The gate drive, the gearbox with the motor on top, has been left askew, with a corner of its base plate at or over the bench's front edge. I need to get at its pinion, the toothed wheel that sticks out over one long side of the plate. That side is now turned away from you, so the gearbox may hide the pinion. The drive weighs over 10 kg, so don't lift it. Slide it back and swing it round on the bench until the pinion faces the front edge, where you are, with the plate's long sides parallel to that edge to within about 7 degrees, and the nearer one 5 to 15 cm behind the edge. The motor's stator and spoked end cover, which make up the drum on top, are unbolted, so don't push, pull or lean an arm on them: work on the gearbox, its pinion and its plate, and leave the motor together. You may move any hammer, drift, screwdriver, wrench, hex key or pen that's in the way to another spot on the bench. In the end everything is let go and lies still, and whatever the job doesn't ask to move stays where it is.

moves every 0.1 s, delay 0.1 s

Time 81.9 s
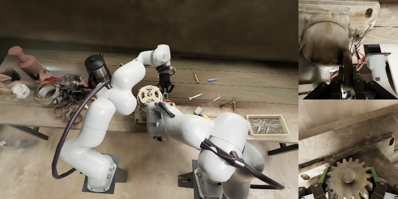C564 R514777339476591535406469516077e561637272 L527756378509568428600496509019e458676333

hold
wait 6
R500500500500500500514 L500500500500500500515
R500500500500500500511 L500500500500500500515
R500500500500500500511 L500500500500500500515
R500500500500500500507 L500500499500500500510
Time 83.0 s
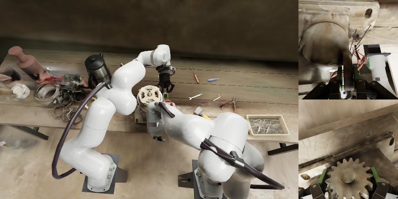C564 R514777339476591535406469516084e561636272 L527756378509569428600496509029e458676333

L499499498
L499499498
L499499498
L499499498
L499499498
L499499498
L499499498
R499497499 L498497500
R500493497 L498495503501500500500
R503484494 L497489509503500501500
R506474490 L496483515505500501500
R509460484 L495474524509500502500
R511450479 L493468531512501502500
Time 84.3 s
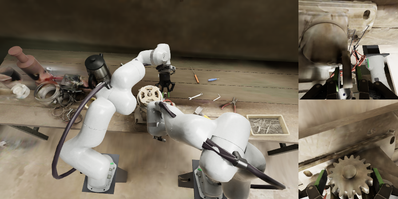C564 R515775339478591536406470517088e564635271 L527754380510570429599495510034e458675333

R513444475498499503500 L491464535514501503500
R514441474498498503500 L490462537514501503500
R514445475498498504500 L490465534513500502500
R513450475498498505500 L491469531512499501500
R510464478498498505500 L493477523509499501500
